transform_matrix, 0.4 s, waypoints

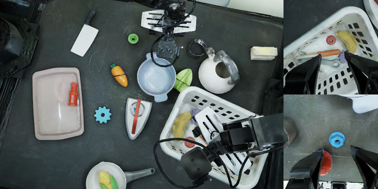R -153 24 37, -1 2 -100, 13 -99 -2, 48. L 158 178 145, 18 -17 -97, -67 -74 1, 42. Camera 171 14 753, -16 -3 -99, -23 97 1
right matrix: 0.992 0.128 -0.014 -0.153 0.128 -0.992 0.019 0.024 -0.011 -0.021 -1.000 0.037; gripper: 0.048
left matrix: 0.718 -0.672 0.181 0.158 -0.649 -0.741 -0.173 0.178 0.250 0.006 -0.968 0.145; gripper: 0.042

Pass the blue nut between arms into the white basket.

right matrix: 0.992 0.125 -0.007 -0.149 0.125 -0.992 -0.002 0.022 -0.007 0.001 -1.000 0.017; gripper: 0.046
left matrix: 0.719 -0.671 0.182 0.159 -0.649 -0.741 -0.172 0.178 0.250 0.006 -0.968 0.145; gripper: 0.043
